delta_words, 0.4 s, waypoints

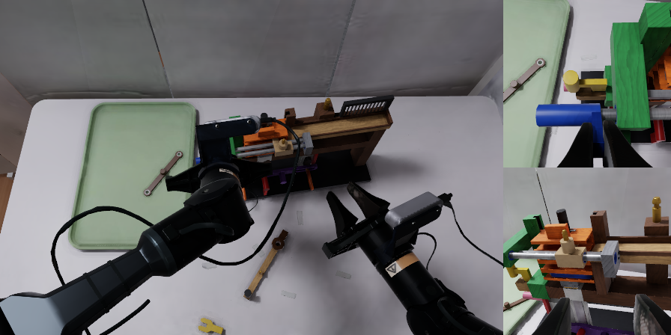R 149 614 229, -47 15 87, 88 16 45, 36. L -58 627 292, -11 76 64, 99 0 17, 6. Camera 864, 0 91 41, 100 0 0

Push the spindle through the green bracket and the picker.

R left 1 down 3 near 2 tipright 1 open 1 L right 16 away 1 tipaway 0 close 3
